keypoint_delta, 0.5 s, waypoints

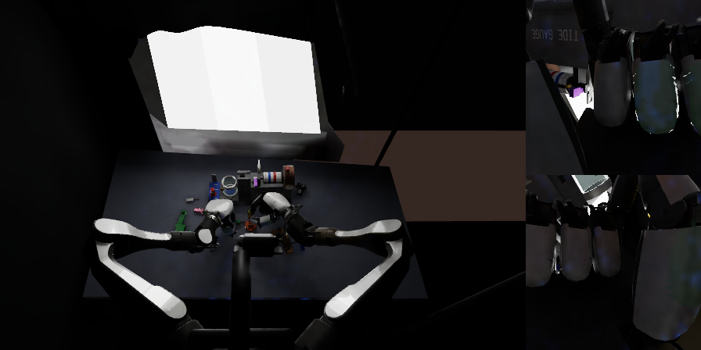R -26 1046 536, -96 21 -17, 19 6 -98, 8, tips 30 89 67, 32 55 71, 19 75 5, 35 73 -7, 50 72 -24. L -93 1108 532, 77 64 7, -11 2 99, 28, tips 38 -105 66, 38 -52 69, 19 -76 8, 34 -74 -5, 46 -74 -24. Camera 1137, 1 82 57, 100 -2 0

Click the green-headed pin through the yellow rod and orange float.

R503504500502505491499503505t500501500i500500500 L501504500487499528502500540t500501500i500499500m500500500
